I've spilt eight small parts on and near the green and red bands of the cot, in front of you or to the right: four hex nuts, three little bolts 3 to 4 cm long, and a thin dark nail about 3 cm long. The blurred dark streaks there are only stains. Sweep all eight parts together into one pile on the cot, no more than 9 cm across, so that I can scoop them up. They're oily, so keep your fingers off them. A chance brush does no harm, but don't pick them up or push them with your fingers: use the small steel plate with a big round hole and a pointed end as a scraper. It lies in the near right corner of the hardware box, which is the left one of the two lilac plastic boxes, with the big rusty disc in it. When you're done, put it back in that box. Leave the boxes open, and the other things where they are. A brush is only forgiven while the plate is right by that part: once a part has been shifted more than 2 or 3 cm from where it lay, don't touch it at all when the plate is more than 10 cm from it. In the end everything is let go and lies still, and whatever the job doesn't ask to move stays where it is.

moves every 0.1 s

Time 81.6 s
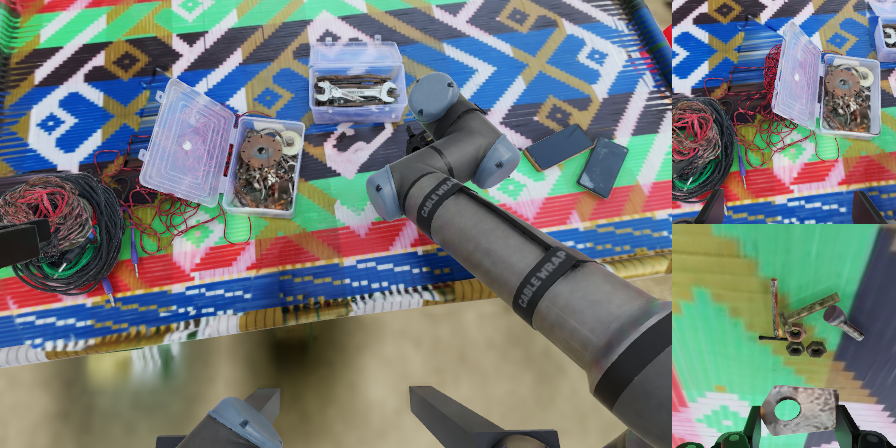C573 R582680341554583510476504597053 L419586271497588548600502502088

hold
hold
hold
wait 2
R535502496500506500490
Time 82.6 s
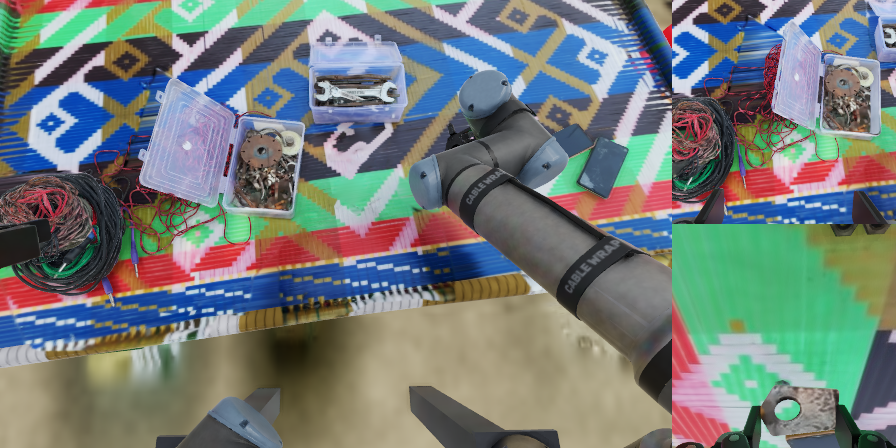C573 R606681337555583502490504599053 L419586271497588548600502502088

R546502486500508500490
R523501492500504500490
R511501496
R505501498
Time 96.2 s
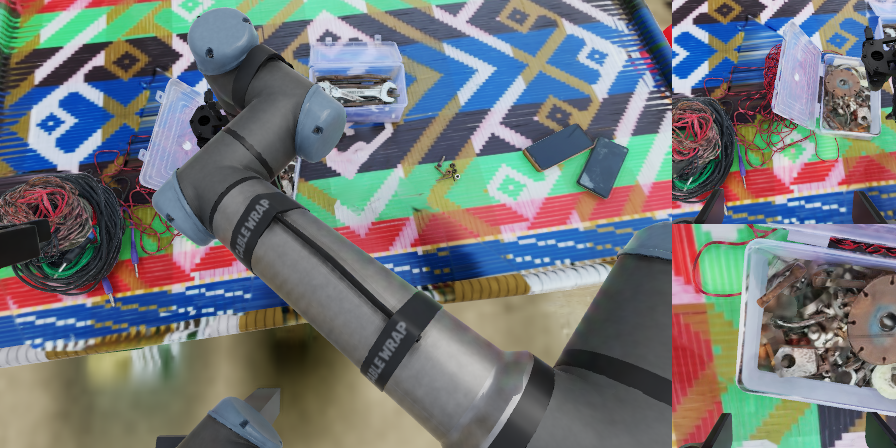C573 R473657323504600500494501600088 L419586271497588548600502502088

R500496500
R500497500
hold
hold
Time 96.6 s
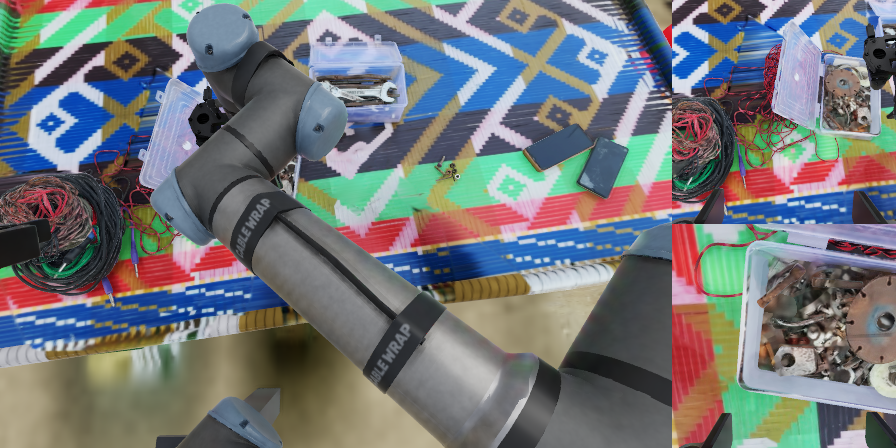C573 R473656323504600500494500600088 L419586271497588548600502502088

hold
hold
hold
hold
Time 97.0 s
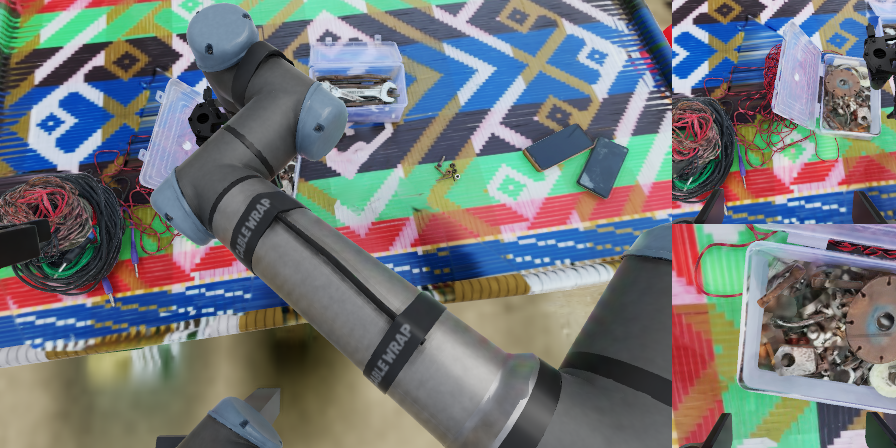C573 R473656323504600500494500600088 L419586271497588548600502502088

hold
hold
hold
hold
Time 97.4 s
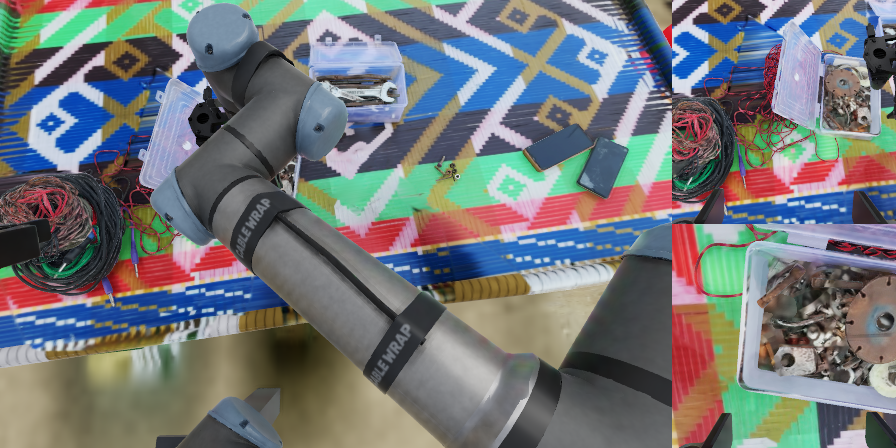C573 R473656323504600500494500600088 L419586271497588548600502502088

hold
hold
hold
hold
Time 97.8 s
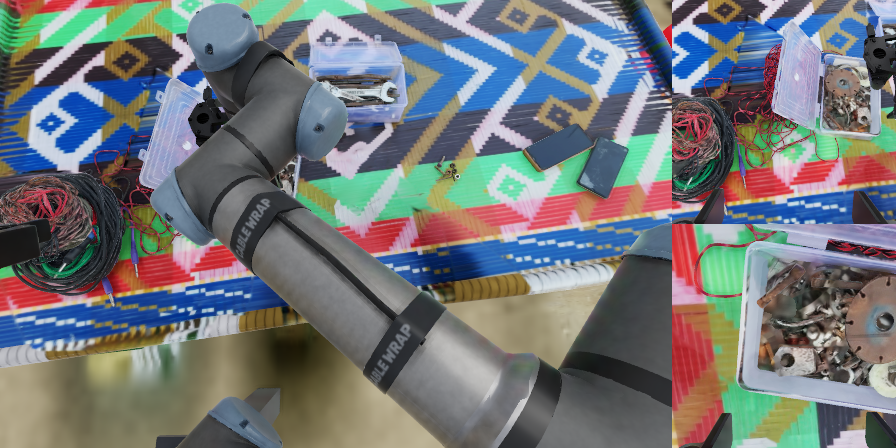C573 R473656323504600500494500600088 L419586271497588548600502502088

done
